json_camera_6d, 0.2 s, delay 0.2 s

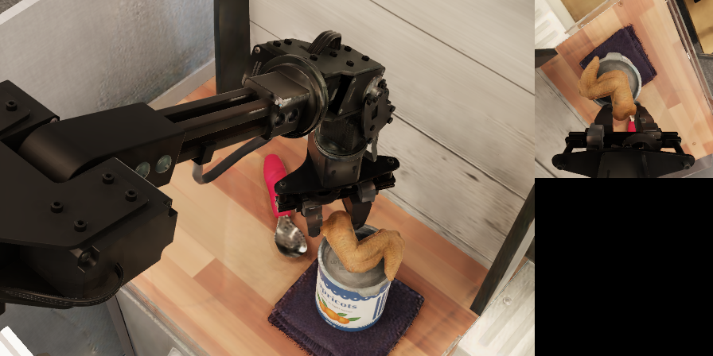R 54 29 638, 0 60 80, -97 21 -16, 25. Camera 638, 0 -60 -80
{"arm": {"position": [0.054, 0.029, 0.638], "rotation": [0.262, 0.773, -0.578, -0.965, 0.208, -0.158], "gripper": 0.025}}

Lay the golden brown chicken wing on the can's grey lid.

{"arm": {"position": [0.053, 0.033, 0.643], "rotation": [0.261, 0.771, -0.581, -0.965, 0.202, -0.166], "gripper": 0.041}}
